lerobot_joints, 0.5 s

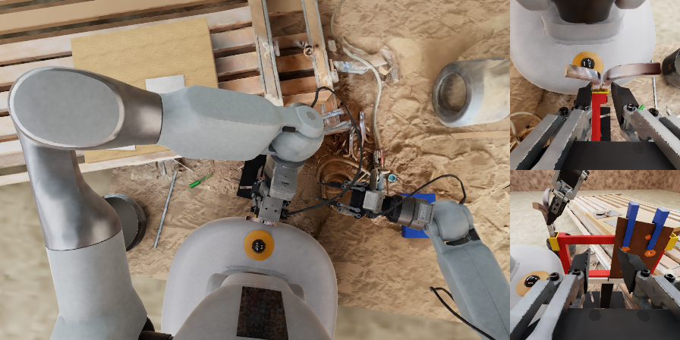R joints -80 25 23 109 45 14 -60, 292 -124 460, 11 97 -21, 99 -11 -1, 32. L joints -50 -78 93 -101 -42 -26 75, 204 11 458, -58 11 -81, 10 99 6, 22. Camera 258 37 1233, 8 1 -100, 13 -99 0
{"right_j1.pos": -80.4, "right_j2.pos": 24.7, "right_j3.pos": 23.4, "right_j4.pos": 108.8, "right_j5.pos": 45.2, "right_j6.pos": 13.6, "right_j7.pos": -59.9, "right_grip.pos": 35, "left_j1.pos": -50.1, "left_j2.pos": -78.1, "left_j3.pos": 93.1, "left_j4.pos": -101.3, "left_j5.pos": -41.9, "left_j6.pos": -26.4, "left_j7.pos": 74.6, "left_grip.pos": 24}

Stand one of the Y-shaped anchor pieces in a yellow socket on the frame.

{"right_j1.pos": -80.4, "right_j2.pos": 24.7, "right_j3.pos": 23.4, "right_j4.pos": 108.8, "right_j5.pos": 45.2, "right_j6.pos": 13.6, "right_j7.pos": -59.9, "right_grip.pos": 35, "left_j1.pos": -49.5, "left_j2.pos": -78.8, "left_j3.pos": 93.5, "left_j4.pos": -100.8, "left_j5.pos": -41.1, "left_j6.pos": -26.3, "left_j7.pos": 73.8, "left_grip.pos": 0}
